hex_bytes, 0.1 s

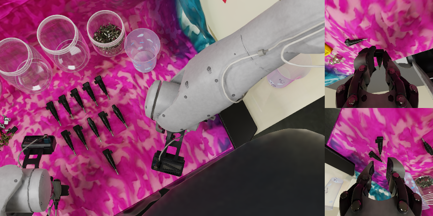R 24 965 153, 0 100 0, -97 0 24, 27. L -253 971 -5, 0 100 0, 100 0 2, 14. Camera 1050, 0 98 20, 100 0 0

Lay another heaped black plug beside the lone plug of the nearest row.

800800800800800800C4F8778A48357FB80373EFFF
